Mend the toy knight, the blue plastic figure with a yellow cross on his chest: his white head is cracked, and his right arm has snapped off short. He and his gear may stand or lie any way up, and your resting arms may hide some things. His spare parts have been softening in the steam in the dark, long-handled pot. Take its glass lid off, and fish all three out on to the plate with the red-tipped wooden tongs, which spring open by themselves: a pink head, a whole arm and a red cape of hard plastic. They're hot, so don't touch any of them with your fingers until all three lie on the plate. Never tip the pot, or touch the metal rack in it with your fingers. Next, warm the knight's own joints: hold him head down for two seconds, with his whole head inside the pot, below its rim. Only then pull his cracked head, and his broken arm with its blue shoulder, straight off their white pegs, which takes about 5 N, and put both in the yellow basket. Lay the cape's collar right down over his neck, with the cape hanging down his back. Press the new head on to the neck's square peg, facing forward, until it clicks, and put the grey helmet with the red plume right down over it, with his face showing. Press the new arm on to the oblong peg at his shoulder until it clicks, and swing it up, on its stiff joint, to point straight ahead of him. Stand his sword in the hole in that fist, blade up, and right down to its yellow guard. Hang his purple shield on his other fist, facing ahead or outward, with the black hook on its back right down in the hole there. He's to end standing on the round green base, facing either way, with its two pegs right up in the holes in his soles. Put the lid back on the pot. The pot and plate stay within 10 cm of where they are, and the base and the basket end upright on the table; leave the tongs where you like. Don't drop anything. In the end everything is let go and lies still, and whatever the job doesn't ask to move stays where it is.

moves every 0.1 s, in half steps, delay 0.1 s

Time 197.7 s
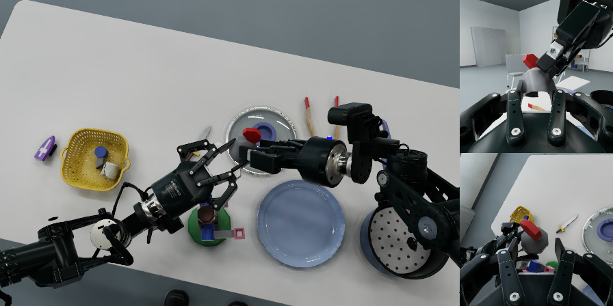C574 R508684310425557533434435462057e584618239 L507687308584491554446500584041e399665251

R481510507
R489506505
R494500502
R499500502500500500460
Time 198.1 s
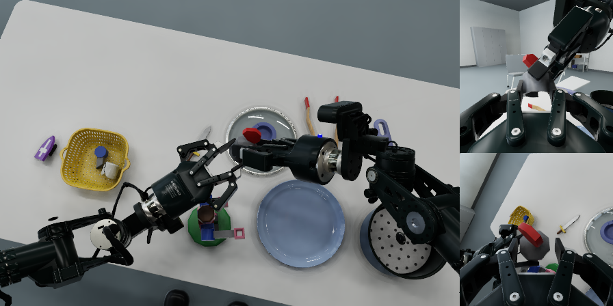C574 R506686311425558533434435462057e581619241 L507687308584491554446500584041e399665251

R499498502500500500460
R496498501500500500460
R499500502500502500460
R501500502500502500460
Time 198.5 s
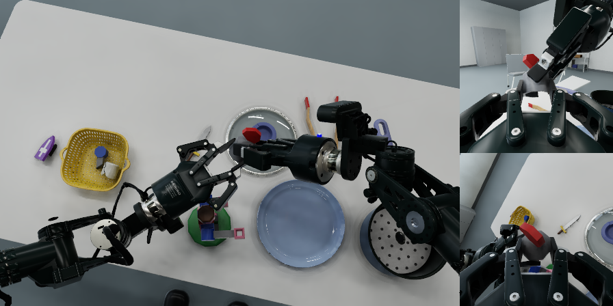C574 R505686311425557533434435462041e581619241 L507687308584491554446500584041e399665251

R501500502500500500460
hold
hold
hold
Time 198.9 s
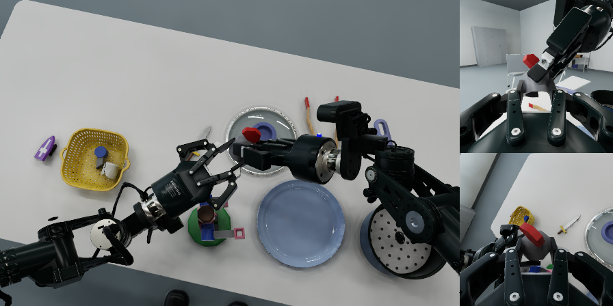C574 R505686311425557533434435463041e581619241 L507687308584491554446500584041e399665251

hold
L501498498500500500514
L499500498500500500514
L499500498500500500512
L497506505
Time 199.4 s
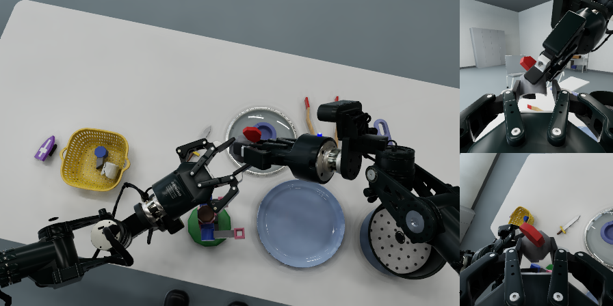C574 R506686311425558533434435463041e581619241 L507686307584490553447500585052e399665251

L495506505
L495506505
L497504505
L499504502
